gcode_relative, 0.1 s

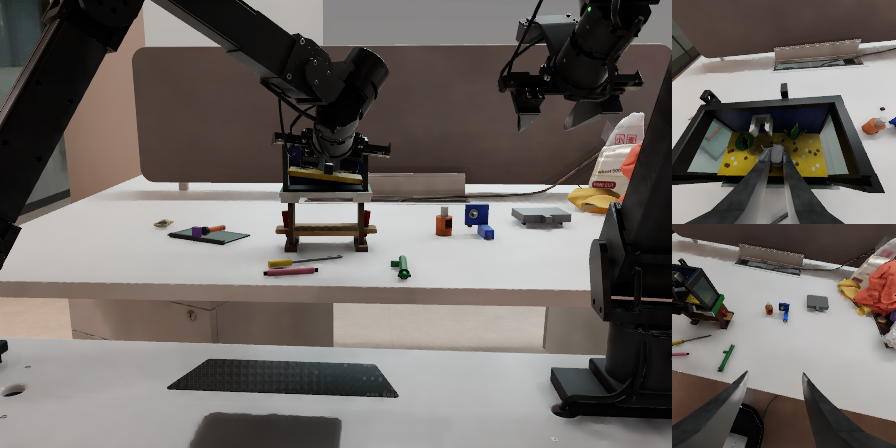R 316 -290 212, 75 15 -64, 19 -98 0, 59. L 462 -1 134, 85 13 -51, 8 -99 -13, 15. Camera -474 -85 264, 97 8 -23, 8 -100 0

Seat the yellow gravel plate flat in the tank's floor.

T1 G91 G1 X0.0 Y0.0 Z0.0 A0.0 B0.0 C0.0 S60.4
T2 G91 G1 X-0.1 Y0.4 Z-3.3 A-1.4 B-0.1 C0.0 S0.0
